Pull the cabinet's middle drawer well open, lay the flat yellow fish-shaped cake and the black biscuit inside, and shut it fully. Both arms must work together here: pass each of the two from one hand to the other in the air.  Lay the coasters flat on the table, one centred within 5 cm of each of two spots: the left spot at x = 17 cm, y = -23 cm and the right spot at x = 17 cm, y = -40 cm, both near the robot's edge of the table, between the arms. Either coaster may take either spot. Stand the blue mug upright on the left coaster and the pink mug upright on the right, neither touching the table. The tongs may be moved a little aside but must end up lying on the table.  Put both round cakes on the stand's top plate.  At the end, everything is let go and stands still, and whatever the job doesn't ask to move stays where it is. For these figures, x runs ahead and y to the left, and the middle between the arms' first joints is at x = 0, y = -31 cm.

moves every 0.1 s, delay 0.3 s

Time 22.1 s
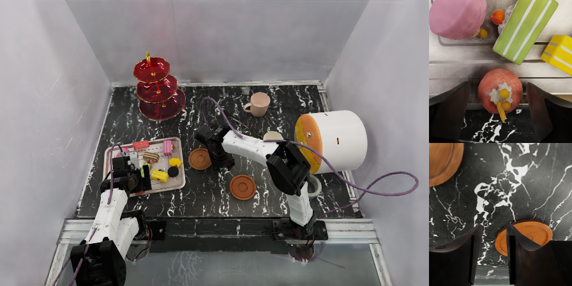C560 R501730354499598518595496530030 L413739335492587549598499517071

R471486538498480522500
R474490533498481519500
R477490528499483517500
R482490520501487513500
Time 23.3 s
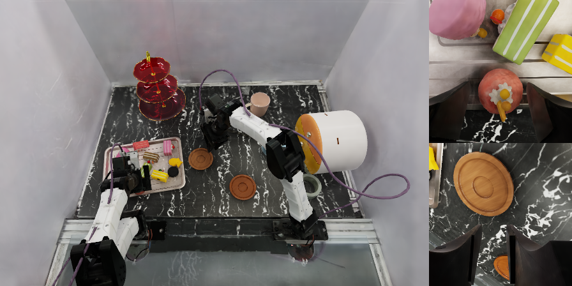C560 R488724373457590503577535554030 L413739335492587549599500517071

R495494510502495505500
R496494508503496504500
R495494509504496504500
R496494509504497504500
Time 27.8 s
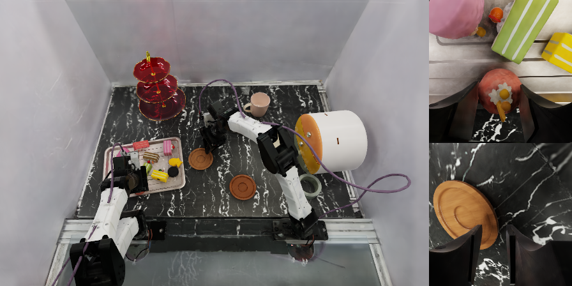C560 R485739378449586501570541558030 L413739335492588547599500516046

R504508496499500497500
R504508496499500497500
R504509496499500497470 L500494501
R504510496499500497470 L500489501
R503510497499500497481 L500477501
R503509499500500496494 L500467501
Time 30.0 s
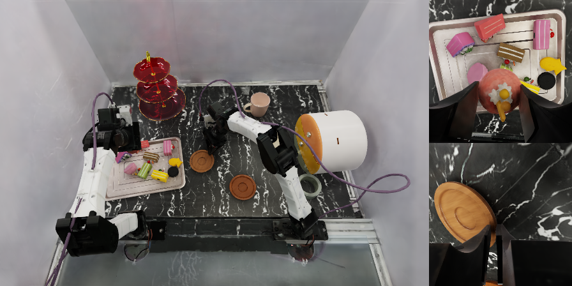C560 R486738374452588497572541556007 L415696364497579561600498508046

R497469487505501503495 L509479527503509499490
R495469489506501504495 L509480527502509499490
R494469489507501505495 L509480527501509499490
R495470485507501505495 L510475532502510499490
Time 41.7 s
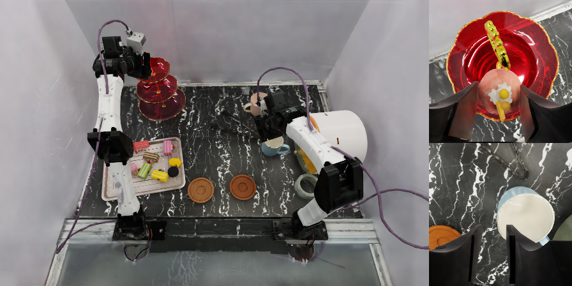C560 R544710376484589543594501534030 L423676438530555578593500464046

R501525498497499500500 L504511500496500500490
R501525498496500500500 L504512500496500500490
R501526497496500500500 L504513500496500500490
R501527496496500500500 L505513499496500500490
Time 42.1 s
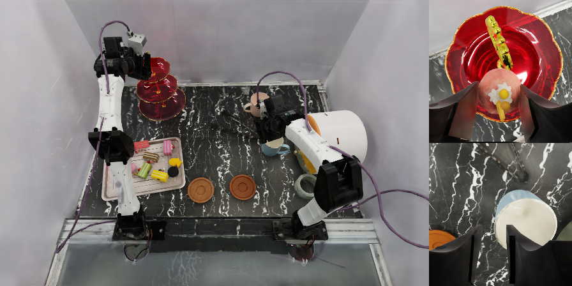C560 R544713376484588544594500534030 L422678438528557577594500465046

R502524495496500500500 L505511499496500500490
R502520496496500500500 L504510499496500500490
R501517497497500500500 L504510499497500500490
R501517496497500500500 L503508498
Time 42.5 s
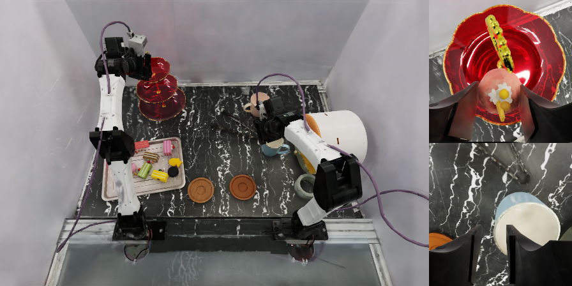C560 R544716376484589544594500534030 L422679438528558577594500465046

R501517496496500500500 L503506497
R502517495496500500500 L503501497
R502515495496500500500 L503496498
R501510496 L502496498
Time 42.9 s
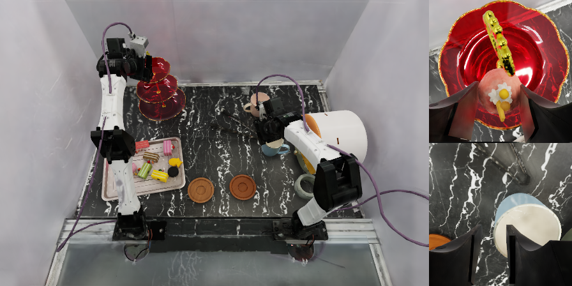C560 R544717377484588544594500534030 L423682438528560575594499465046

R500503499 L501495498
L500493497
L500493497
L500493498
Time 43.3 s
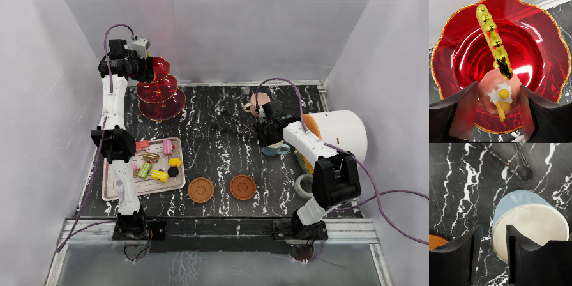C560 R545721376485590541594500534030 L423683439528561574594499465046

L500494499
L500495499
L500496500
R500500500500499500471 L500495500500500500515
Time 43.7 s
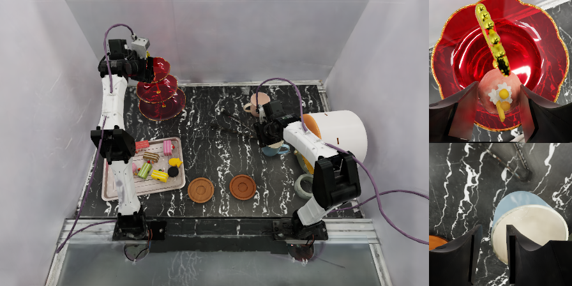C560 R545721376485590541594501534030 L424683438528561574594499465046

R500500500500500500471 L500495500500500500515
R500499500500500500481 L500496501500500500514
R500499501 L500510503
R500499501500500500495 L499518500495500499500
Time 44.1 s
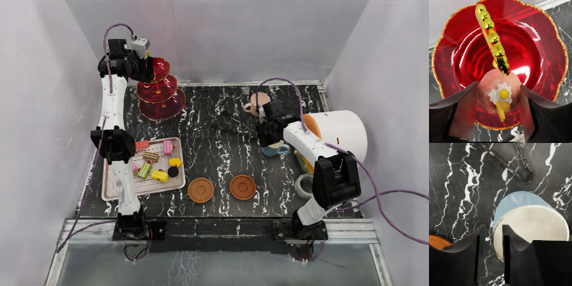C560 R544721376484590541594501534006 L424679437528559576594500465058

R500499501500500500495 L498514498497500499500
R500494500 L496499494501500498500
R500490500 L495481490506500497500
R500477500 L492452484514499497500
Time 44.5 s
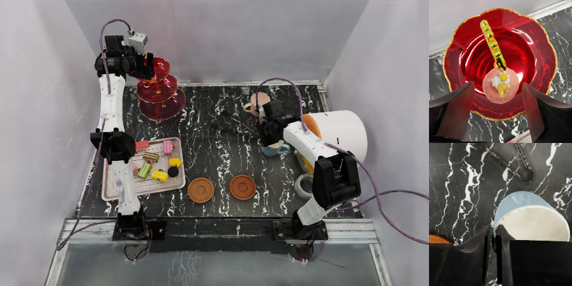C560 R544721376484590541594501534006 L424677437528558576594500465060

R500464500 L492443479516499496500
R491457495501493500495 L488457475514496497500
R483456492503486501495 L485472476513492497500
R475468483503479501495 L485492476509490498500
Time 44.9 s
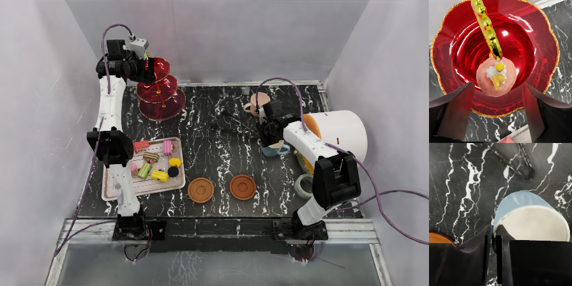C560 R544719374484591538594502534006 L424678432529559576594498466060

R470476475503474501495 L484502479507487499500
R466477473504472502495 L481503482507486500500
R466476474506471503495 L480503482508485501500
R467477474506471503495 L480502481508485501500
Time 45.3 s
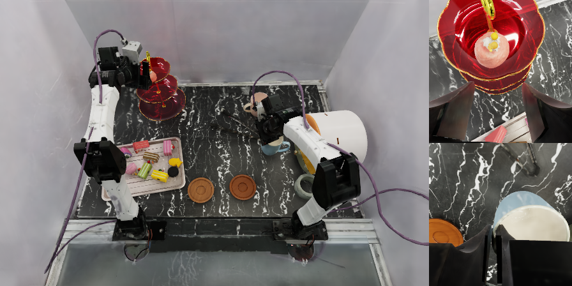C560 R540714371480592533589503546006 L422677421525556579596496472060

R468480473506471503495 L480500480508484501500
R469483472505471503495 L481501480508484501500
R469484472504470503495 L481503480507484501500
R469485471504470503495 L482506479506485501500
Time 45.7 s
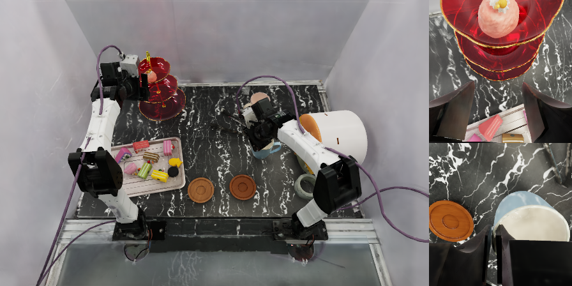C560 R530712364470592527573503569006 L419684413515557581599497484060

R469485470504470503495 L482507479506485501500
R468484471504470504495 L483508478505485501500
R468484471504471504495 L483509477505485501500
R467483472504471504495 L483508478505484502500
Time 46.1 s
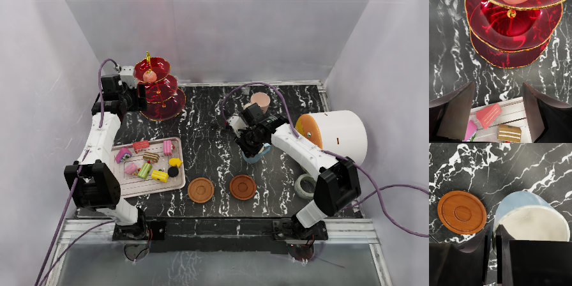C560 R521712356464592517551504586006 L415689404504558582600497497060

R466483473503471505495 L483510478505484502500
R465482475503470505495 L484511478505485502500
R464483477503470505495 L485512477505485501500
R463485476502470505495 L485512477504485501500
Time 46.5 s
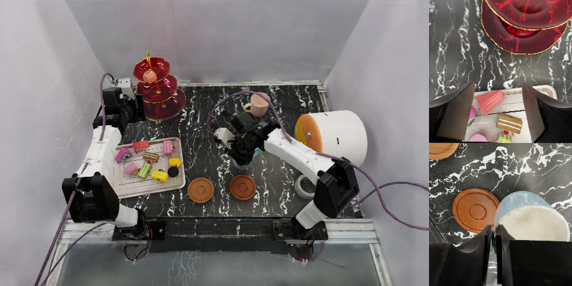C560 R513712347460592507526504597006 L412695395492559581599498511060

R464486474501470505495 L485512477504485501500
R464485472501470505495 L486513477504485501500
R465484472501471505495 L486515476504485501500
R465484471501470505495 L486516475503485501500
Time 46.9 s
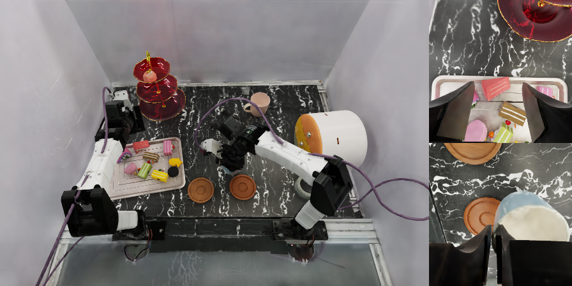C560 R503711340459591495498505600006 L409701386482559578597499523060

R465485471500470505495 L485515475503485501500
R466486471500470505495 L485515475503484502500
R466486470499470505495 L485516475503484502500
R468490470499471505495 L485518475503484502500
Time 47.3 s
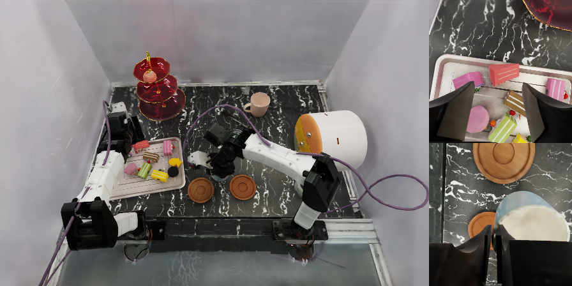C560 R495711334461591486475504597006 L406707377474560575594499534060

R469493470499472505495 L484518474502484501500
R478501476499479504495 L484518474502484501500
R486505482498486504495 L485516476502485502500
R492502489498492504495 L487513481502488502500
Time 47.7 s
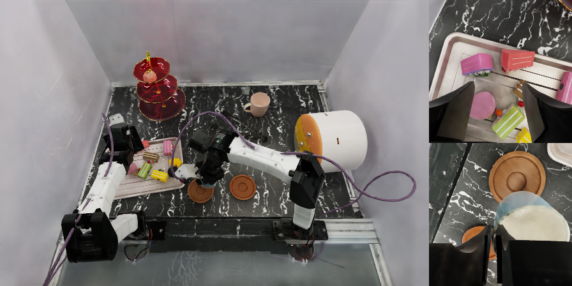C560 R485711327466591475450504586006 L403713369464561571589500545060

R494502492499495505495 L488512483501489502500
R495505493499496504495 L490510486501491502500
R496506492498497504495 L490511486501491502500
R495502493498497504495 L491510487500492502500
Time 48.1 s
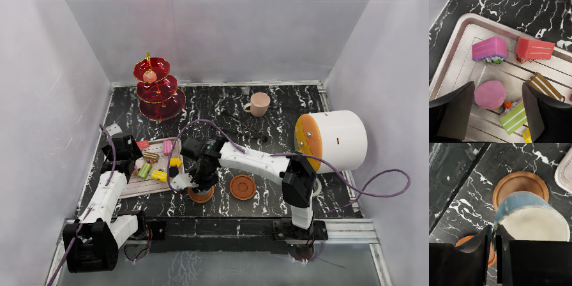C560 R482714323469591471439505579006 L401718362456561566583500555060

R494500494498497504495 L492509488500493501500
R494498493498497504495 L493506491500494502500
R495501493498498504495 L494506493500496502500
R496504492498498503495 L494506494499496502500
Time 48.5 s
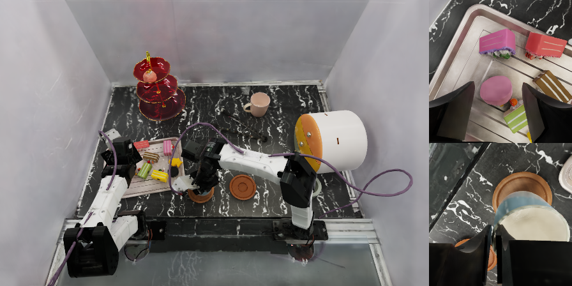C560 R482718323470591471438504578006 L399720358452560564580500560060

R496505492498498503495 L495505495499497502500
R495502493498498503495 L495504496499497502500
R497502493498498503495 L495504496499498502500
R498502492498498502495 L496504496
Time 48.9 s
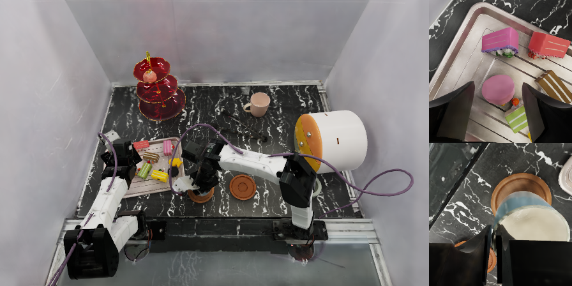C560 R482719323469591471437504578006 L399721357451560563579499562060

R498502492498498502495 L497503498
R499502491497498502495 L498500500
R499501492497498501495 L498497502
R500501493497498501495 L499497502
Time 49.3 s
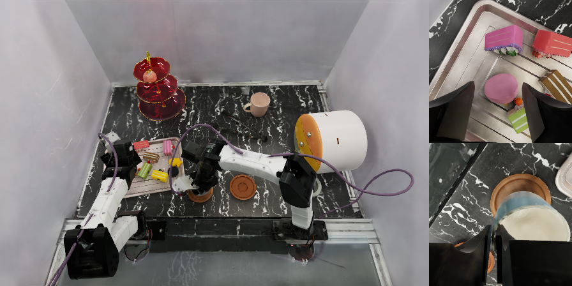C560 R481719323468590471437503578006 L398723356449561561578501563060

R500501493497498501495 L499498502
R500501493497499501495 L500498502
R500501493497499500495
R500501494497499500495
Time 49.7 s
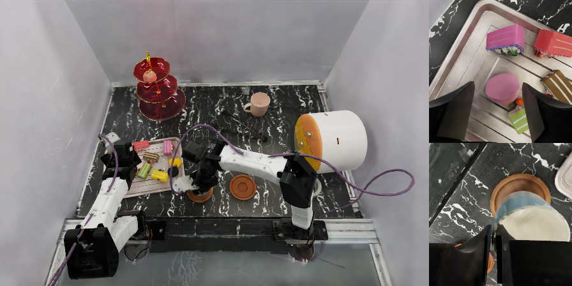C560 R481719323467590471437502578006 L398722356449560561577501563060

R499501494497499500495
R500501494497499500495
R500501494
R500501495
R500501495
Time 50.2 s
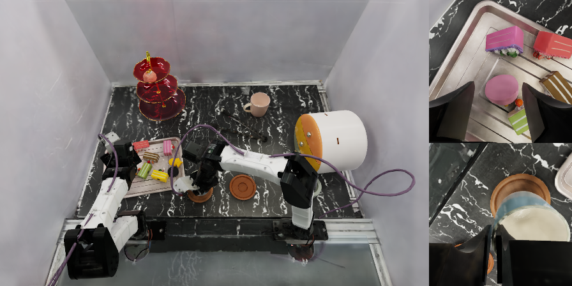C560 R481719323467590471437501577006 L398722356449560562577501563060

R501501497
R501501498
R502501498
R502501499
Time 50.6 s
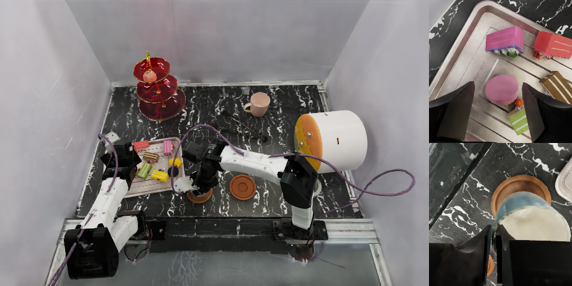C560 R480719322466589469436502577006 L398722356449560562577501563060

R502501500
R502501500
R502501500
R502501500
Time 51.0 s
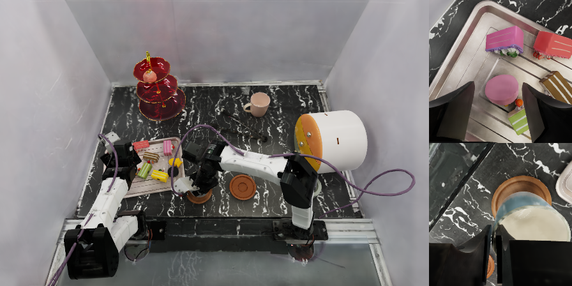C560 R480719322466589469436502577006 L398722356449560562578501563060

hold
R501501500500501499527 L500502500500497499509
R500501501500501499527 L500504501500494500509
R500500501501501499524 L499511501500487500507
R500497506503501500500 L497519502500481500500
R500489508504502501500 L497524502501483499500
R500485508504502501500 L495523502503486500500
R500471508504502501500 L495518502505490500500
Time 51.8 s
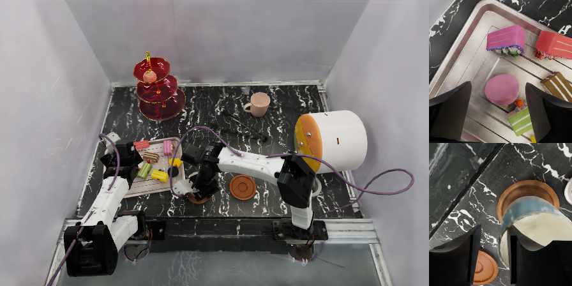C560 R480721319468588465435507576032 L398725356445561557574503567069

R498458509504502502500 L496520500504493500500
R500448517505505504500 L498518499502495500500
R507447523504508503500 L498517499502496500500
R511462520503507501500 L499512499501497500500
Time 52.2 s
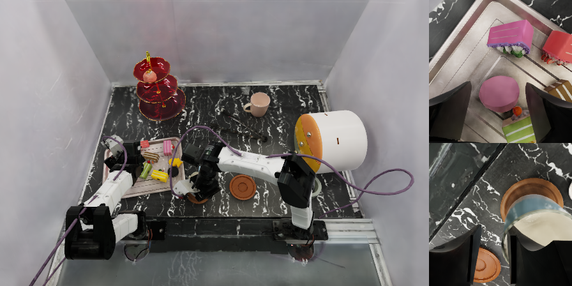C560 R481717319469589465435508576032 L398731357441561553568502574069

R516470527504511501500 L499509498501497501500
R519479530504514502500 L499506498
R521482536505518503500 L499506497
R523482540506521504500 L499507495499497500500
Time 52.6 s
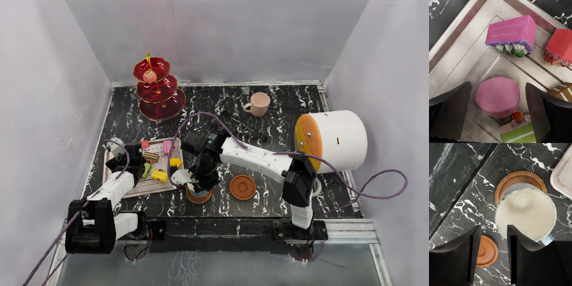C560 R482708324467588467439507579032 L397734358440560553567501574069

R524483540506521504500 L499508494498497500500
R521486541507521505500 L499507495498498500500
R521488542507521504500 L499505496
R521490543508522504500 L499502497
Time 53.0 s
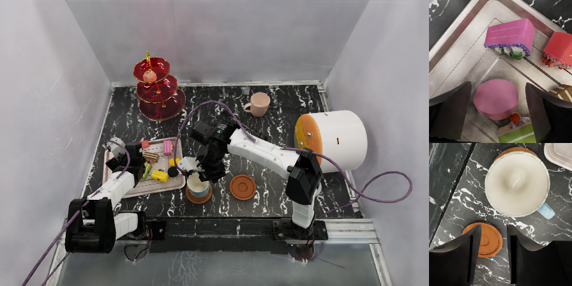C560 R489706332462588472454508588032 L397734358439559553566500575069

R520489544508522504500
R521488544509522504500
R521487544509522504500
R522488544509522504500
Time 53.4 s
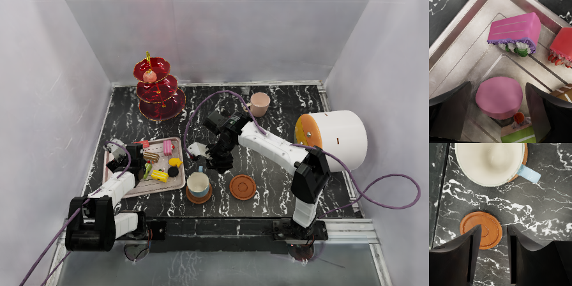C560 R495707342457588480472509596032 L397735357439560552565501576069

R522488544509522503500
R522488545509522503500
R522488545509522503500
R523488545509522502500
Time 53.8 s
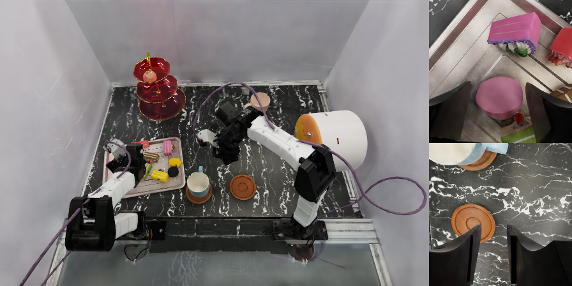C560 R501707351453588488489508599032 L397735357439560552565501576069

R524489545509522502500
R524490545509522502500
R524490546509522501500
R524491547508523501500
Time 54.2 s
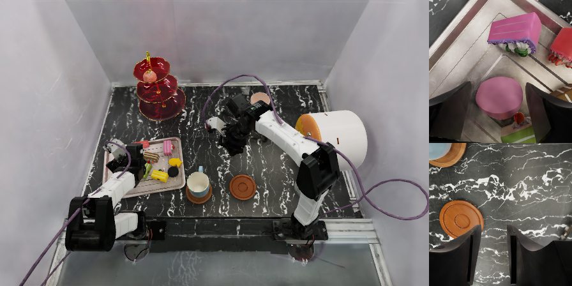C560 R507707361451587499509507599032 L397735357439560552565501576069

R524493547508523501500
R524493549508523501500
R523494551508523500500
R523493552508523500500
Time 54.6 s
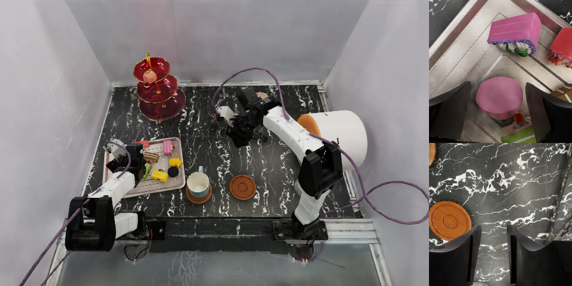C560 R515706371451586511530506595032 L397735357439560552565501576069

R523490554509524500500
R524487555510524501500
R525486555510524501500
R525487556510524500500
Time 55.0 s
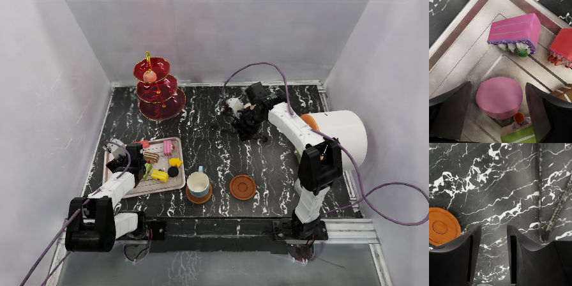C560 R522709381454587519548507587032 L397735357439559552565501576069

R526487555510524500500
R526487555510524500500
R528487554509524500500
R528486555510525499500
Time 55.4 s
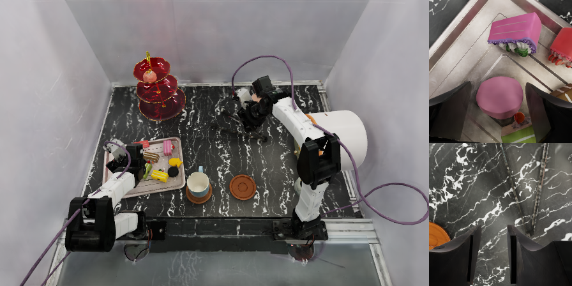C560 R528709391458586528565506576032 L397735357439560552565501576069

R529487554510525499500
R529487553509525499500
R530487553509525499500
R532487553509525499500
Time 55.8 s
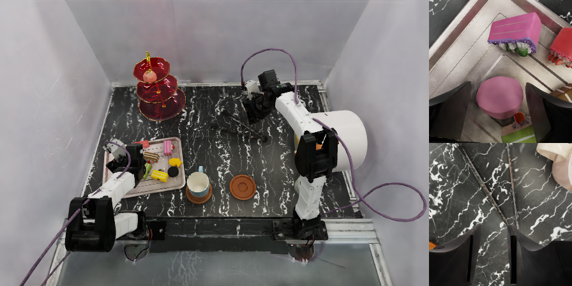C560 R534710402464586537578506562032 L397735357439560552565501576069

R533489550509525499500
R533490549509526498500
R534490549509526498500
R534490550509526498500
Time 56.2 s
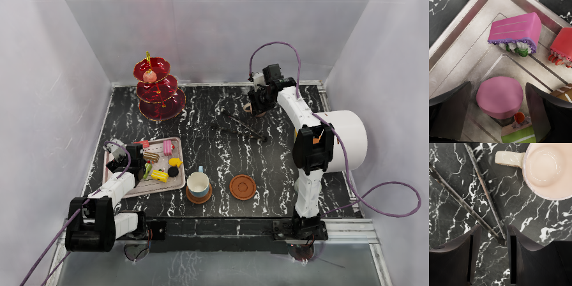C560 R540711412471585543589507546032 L397735357439560552565501576069

R528488539508520498500
R528489535507519497500
R527489530506518497500
R527488531507518497500
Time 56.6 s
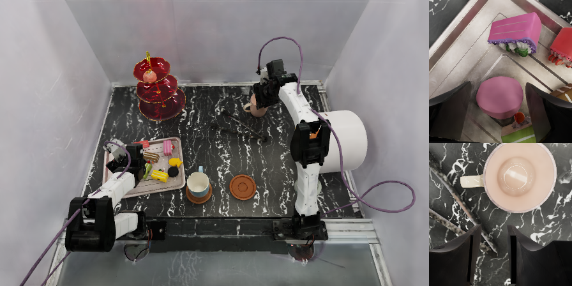C560 R546713422478585549595507530032 L397735357439560552565501576069

R525489525506515497500
R525490522506514496500
R523488521506512496500
R522488522507512496500
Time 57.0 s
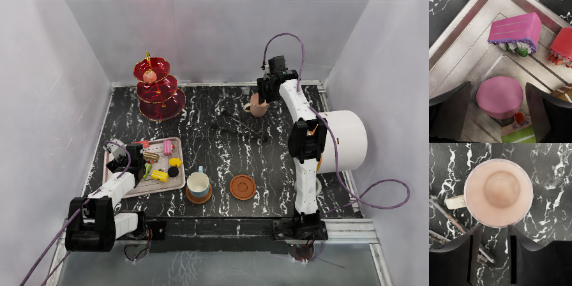C560 R550714428484584551598508517032 L397735357439560552565501576069

R522488521507512496500
R523489519506512496500
R522488520506511496500
R522487520507511496500
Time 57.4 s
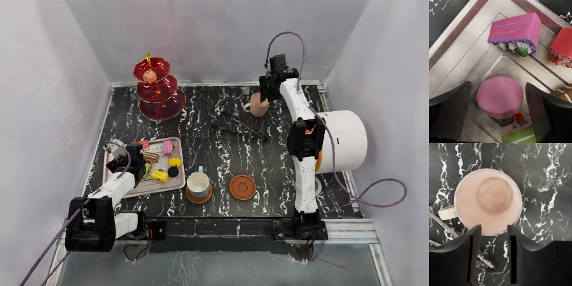C560 R551714431487584552599508512032 L397735357439560552565501576069

R521488517506510496500
R520488513506508496500
R518486513506507496500
R517486512507506495500
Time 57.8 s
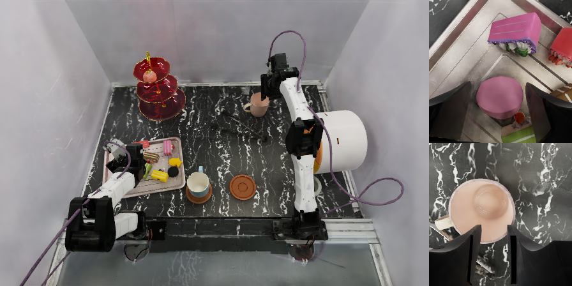C560 R553715433489584553599508507032 L397735357439560552565501576069

R516486512507506495500
R516487512507506495500
R514487512507505496500
R511487511506504497500
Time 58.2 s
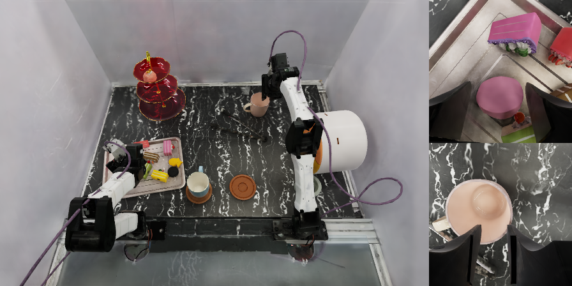C560 R554715434491585552600508505032 L397735357439560552565501576069

R506488509505503499500
R502490506504501500500
hold
R498506498
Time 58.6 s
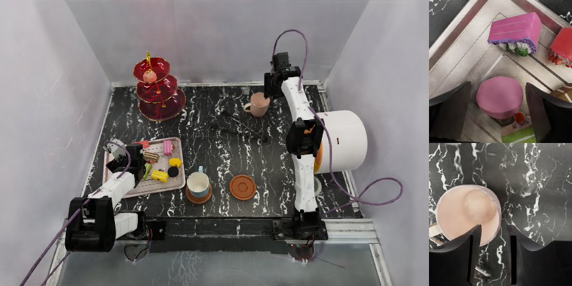C560 R558712436496582557600504500032 L397735357439560552565501576069

R498506497
R498507496
R498506496
R498505497
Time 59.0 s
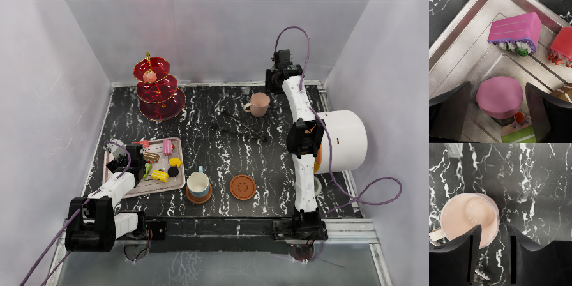C560 R558710438497581559600504500032 L397735357439560552565501576069

R498499498
R498497499
R498497499
R498497499
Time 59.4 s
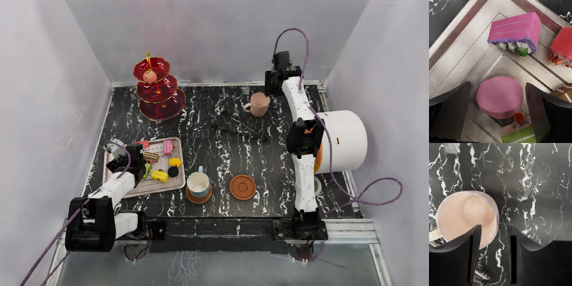C560 R558712437497582557600504500032 L397735357439560552565501576069

R499499498500502500500 L500500501500500500460
R500501498500506500500 L500500501500500500460
R501509496500512500500 L500500501500500500460
R503512496502518500500 L500500501500500500460
R504505498504516499500 L500500501500500500460
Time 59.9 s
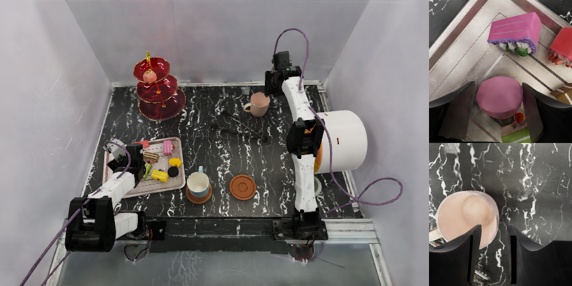C560 R558713437497582557600504499032 L397735357439560552565501576052

R501494504507511499500 L500500501500500500460
R500484510510506499500
R502485509509504499500
R502488506507503498500
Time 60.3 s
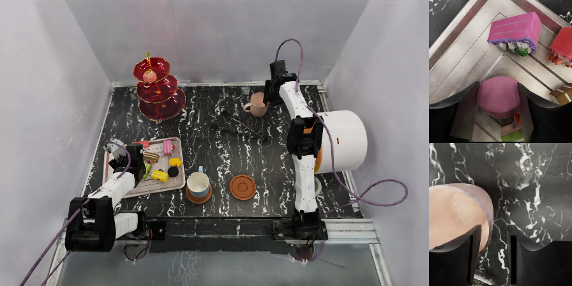C560 R559724433504586550599504487032 L397735357439560552565501576045

R502488505506502498500
R502488505506502498500
R501489504506502498500
R501489503506502498500
